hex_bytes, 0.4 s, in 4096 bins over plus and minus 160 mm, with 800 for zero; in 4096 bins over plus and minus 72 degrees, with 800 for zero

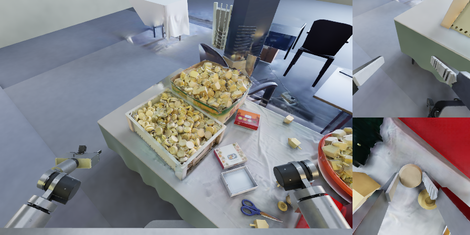R 501 795 222, 28 96 -4, -15 1 -99, 38. L -429 737 428, -1 67 74, 100 2 0, 78. Base. Camera 813, 0 75 66, 100 1 0

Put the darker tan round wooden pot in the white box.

8208285C97F180380FB5380480480280080080001A800800800
